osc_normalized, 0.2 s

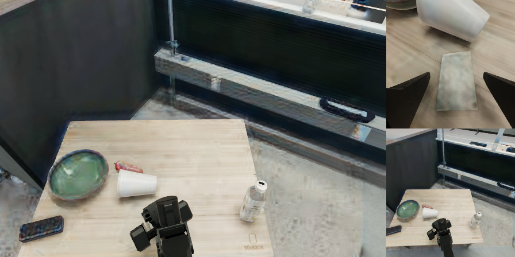R 403 115 41, 59 34 -73, 50 -87 0, 86. Camera 99 37 841, 65 -6 -76, -7 -100 3

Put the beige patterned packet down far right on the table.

[0.028, 0.011, -0.056, 0.000, 0.000, 0.000, -0.99]
